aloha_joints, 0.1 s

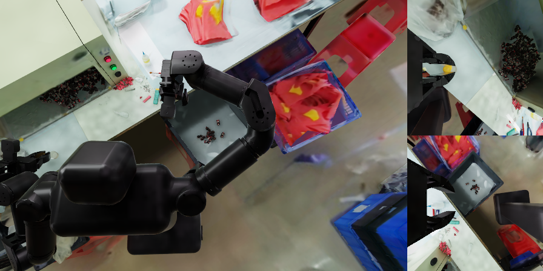R joints 57 -129 -64 -112 -9 -26 79, 377 -156 178, 0 0 -100, 12 99 0, 55. L joints 44 18 51 -161 -27 84 -85, 184 433 69, 49 -9 -86, -18 -98 0, 17. Camera 2 -260 1117, 24 -1 -97, -2 -100 0
[0.772, 0.318, 0.893, -2.816, -0.469, 1.466, -1.477, 0.18, 0.998, -2.259, -1.115, -1.962, -0.155, -0.460, 1.378, 0.58]

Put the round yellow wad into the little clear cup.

[0.752, 0.327, 0.835, -2.803, -0.479, 1.474, -1.432, 0.03, 0.998, -2.259, -1.115, -1.962, -0.155, -0.460, 1.378, 0.58]
